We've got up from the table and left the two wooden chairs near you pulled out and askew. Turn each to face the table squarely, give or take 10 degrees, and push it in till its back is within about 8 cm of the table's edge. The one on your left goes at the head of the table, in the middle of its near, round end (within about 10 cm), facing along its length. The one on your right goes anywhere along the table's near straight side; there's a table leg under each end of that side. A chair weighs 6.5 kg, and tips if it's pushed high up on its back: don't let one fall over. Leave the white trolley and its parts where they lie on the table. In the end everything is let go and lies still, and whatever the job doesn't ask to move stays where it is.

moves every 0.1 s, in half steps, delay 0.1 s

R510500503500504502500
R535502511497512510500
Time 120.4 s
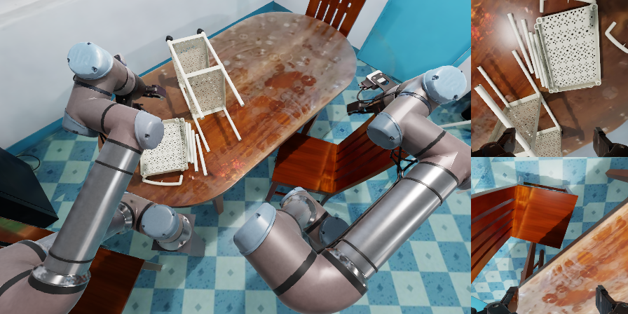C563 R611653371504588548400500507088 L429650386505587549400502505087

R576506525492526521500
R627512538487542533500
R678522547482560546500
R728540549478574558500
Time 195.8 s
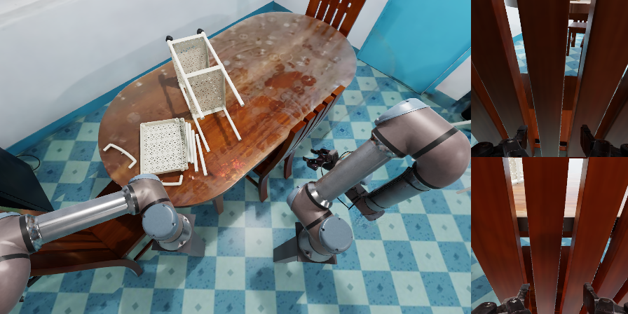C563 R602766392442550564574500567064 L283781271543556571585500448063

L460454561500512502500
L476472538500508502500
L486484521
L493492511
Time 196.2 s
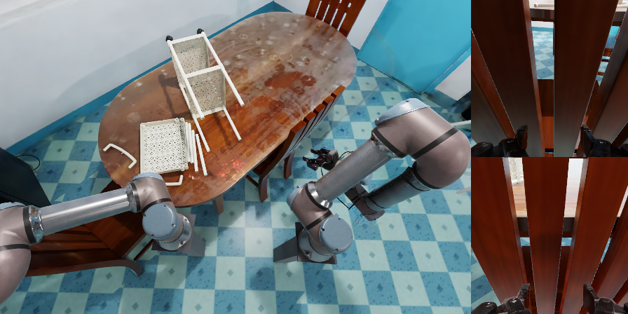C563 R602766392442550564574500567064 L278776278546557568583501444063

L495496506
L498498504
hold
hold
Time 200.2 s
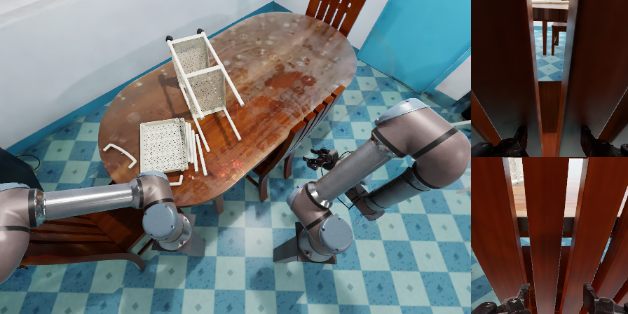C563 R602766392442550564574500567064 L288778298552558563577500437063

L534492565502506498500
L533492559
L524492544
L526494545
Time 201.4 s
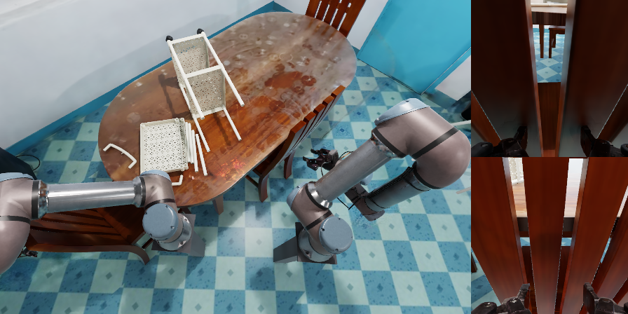C563 R602766392442550564574500567064 L295778309554557562576500435063

L524494542
L528494549500504500500
L528494549
L531494553
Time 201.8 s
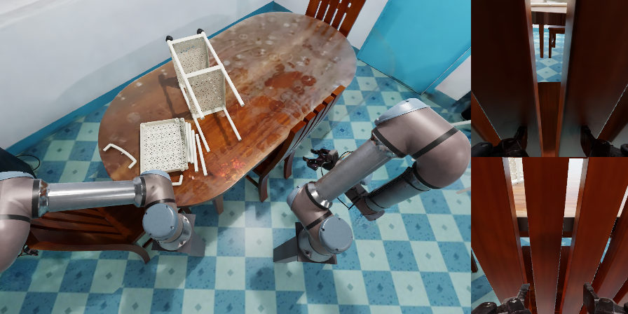C563 R602766392442550564574500567064 L295778310554557562575500434063

L535494559
L536492562
L538492566500506498500
L536492562
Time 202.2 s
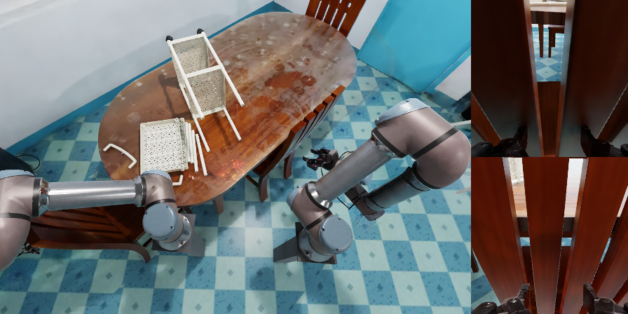C563 R602766392442550564574500567064 L296778312554558561575500434063

L538492566
L543492572
L542492568
L540490566
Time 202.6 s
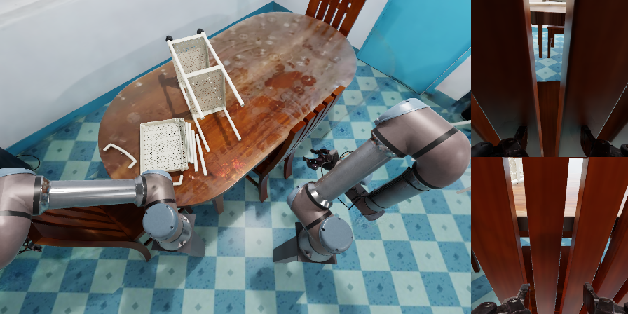C563 R602766392442550564574500567064 L297778314554558561575500433063

L543492572
L547490577500506498500
L551490581500506498500
L545490573500506498500
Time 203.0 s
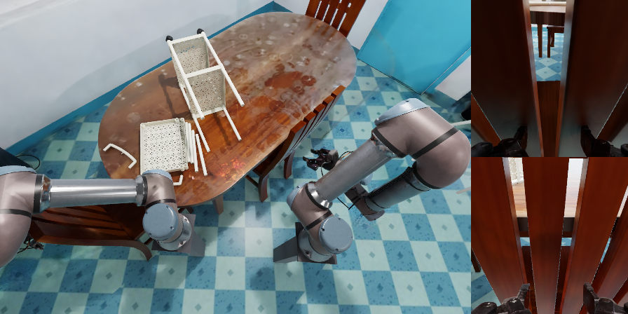C563 R602766392442550564574500567064 L299778317555558561574500433063

L542490566
L539492560
L525494538
L517496528
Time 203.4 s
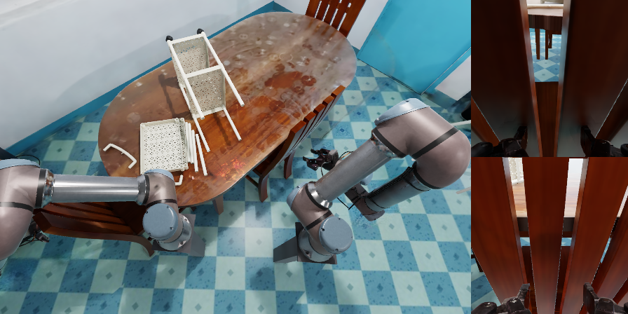C563 R602766392442550564574500567064 L304778325556558559573500432063

L516496524
L512496519
L512496519
L514496521
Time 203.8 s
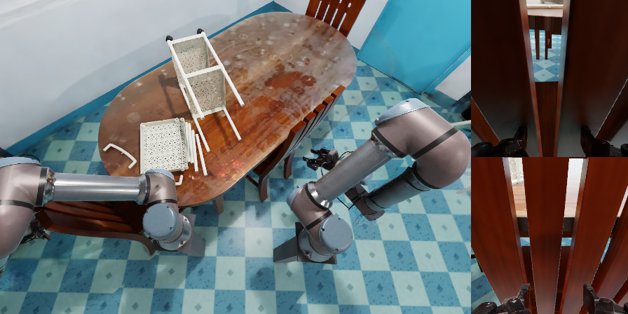C563 R602766392442550564574500567064 L305778326556558559573500431063

L514496521
L514494521
L514494523
L514494523500502498500
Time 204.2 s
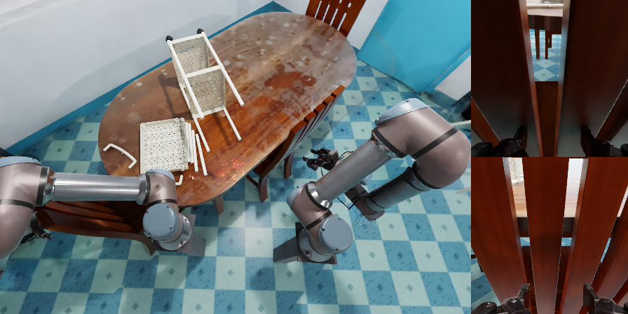C563 R602766392442550564574500567064 L305778327556558559573500431063

L510494517
L509494515
L509494515
L510494517
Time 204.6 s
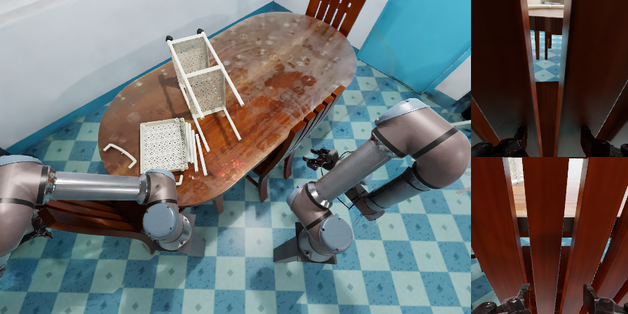C563 R602766392442550564574500567064 L306778328556558559573500431063

L509496515
L509496513
L507496513
L507496511
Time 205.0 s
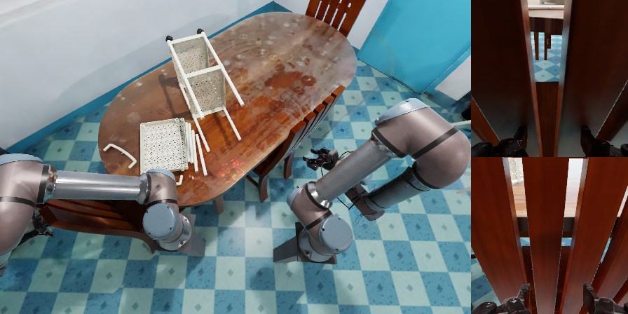C563 R602766392442550564574500567064 L307778329557558559572500431063

L505496509
L505496507
L505496509
L505496509
L500500500
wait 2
L498500496
L498500496
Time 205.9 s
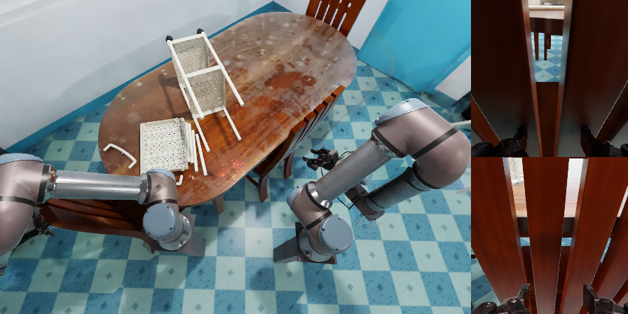C563 R602766392442550564574500567064 L307778330557558559572499431063

L498500496
hold
hold
hold
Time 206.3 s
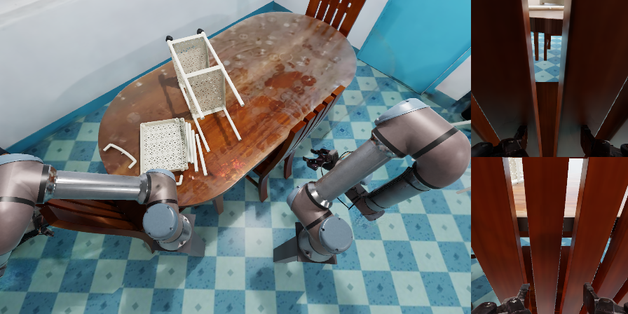C563 R602766392442550564574500567064 L307778329557557559572499431063

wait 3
L501500506
L503502510
L506502517
L508504523
L510504527
L513502531
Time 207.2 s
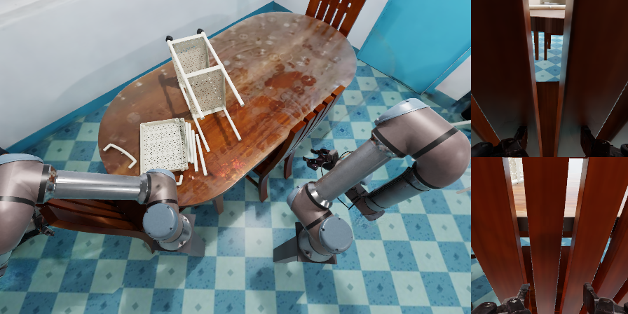C563 R602766392442550564574500567064 L307778330557558559572499431063

L515500536
L515498534
L515498536
L516498542
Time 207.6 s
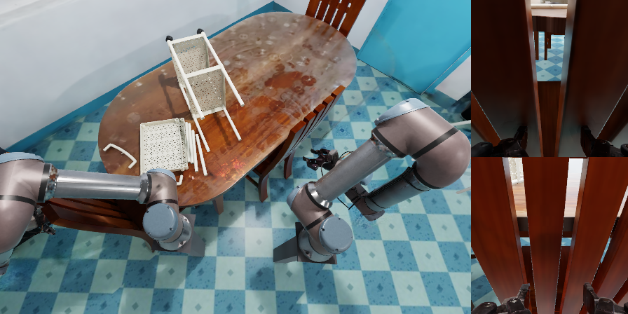C563 R602766392442550564574500567064 L308779332557558559572499431063

L518496546
L514496540
L516496542
L518496544
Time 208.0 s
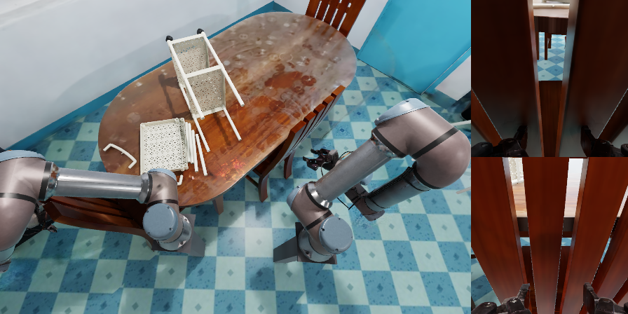C563 R602766392442550564574500567064 L309779335557558559572499431063

L515496538
L513498535
L513498533502502500500
L513498533
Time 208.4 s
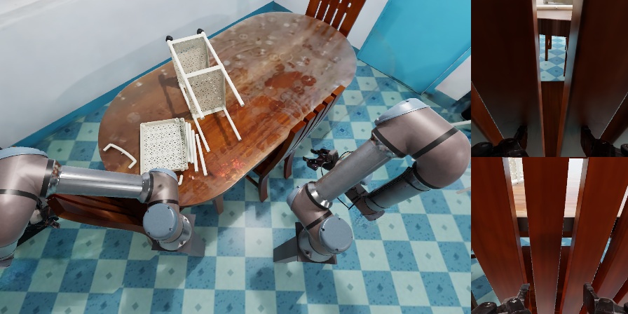C563 R602766392442550564574500567064 L310779339557558559572499431063

L513496531
L517496538
L518496540502504500500
L515496536
